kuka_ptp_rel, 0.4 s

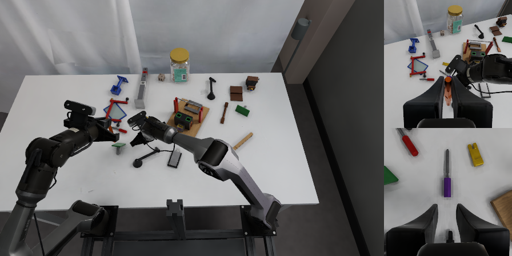R joints 40 134 -109 -11 48 25, 333 144 57, 33 24 -91, 60 -80 0, 25. L joints -10 49 -59 -2 55 2, 235 219 337, 74 -25 -62, -31 -95 0, 9. Camera -142 -38 951, 50 -1 -87, -1 -100 1

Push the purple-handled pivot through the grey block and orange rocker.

R: PTP_REL {A1 0.03, A2 0.11, A3 -0.09, A4 -0.01, A5 -0.03, A6 0.04}
R: GRIP(26.1)
L: PTP_REL {A1 -0.01, A2 -0.07, A3 -0.04, A4 -0.02, A5 0.01, A6 0.28}
L: GRIP(0.0)
